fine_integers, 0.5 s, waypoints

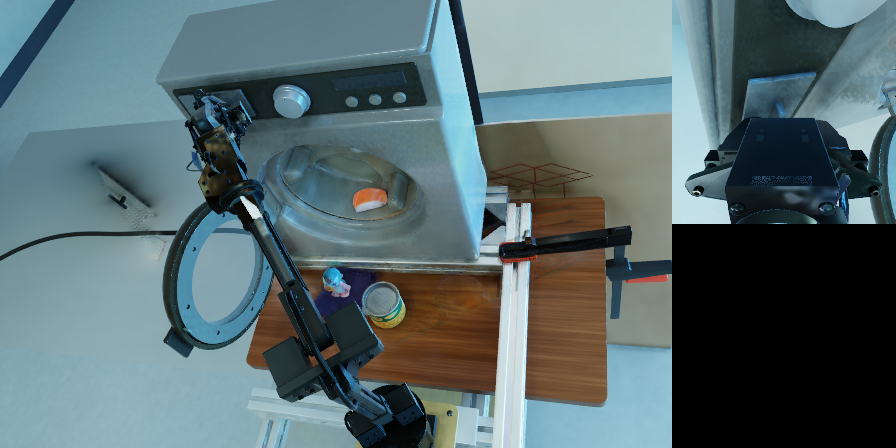R 295 225 431, 70 54 -47, -37 -28 -89, 39. Camera -198 -252 919, 50 40 -76, 23 -92 -33
29516,22488,43062,-18836,9366,-5618,3929

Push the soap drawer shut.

28548,21607,43411,-18737,9448,-5710,4980
